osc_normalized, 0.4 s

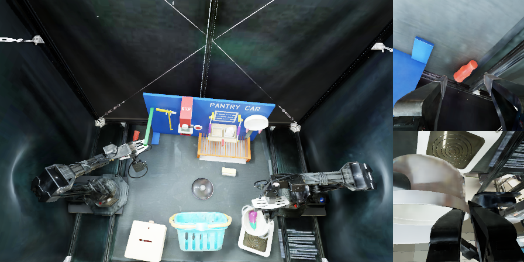R -132 -293 190, -56 -6 -82, 11 -99 -1, 2. L 234 336 99, 39 0 -92, -42 89 -18, 48. Camera -231 66 1244, 45 -4 -89, 1 -100 5

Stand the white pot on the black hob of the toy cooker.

[-0.144, -0.137, -0.210, 0.000, -0.011, 0.084, 1.00, 0.104, 0.042, -0.037, 0.076, -0.055, -0.218, -0.62]
